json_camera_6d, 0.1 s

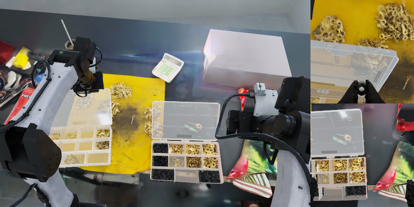R 253 60 532, 3 4 100, 99 12 -3, 94. L -239 -56 744, -6 22 97, 99 -14 10, 11. Camera 800, 2 -49 -87
{"right": {"position": [0.253, 0.060, 0.532], "rotation": [0.117, -0.992, 0.040, 0.993, 0.115, -0.035], "gripper": 0.094}, "left": {"position": [-0.239, -0.056, 0.744], "rotation": [-0.154, -0.965, 0.213, 0.986, -0.136, 0.097], "gripper": 0.011}}

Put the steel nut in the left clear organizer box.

{"right": {"position": [0.253, 0.060, 0.532], "rotation": [0.117, -0.992, 0.041, 0.993, 0.115, -0.035], "gripper": 0.094}, "left": {"position": [-0.236, -0.038, 0.728], "rotation": [-0.162, -0.968, 0.191, 0.985, -0.145, 0.097], "gripper": 0.000}}
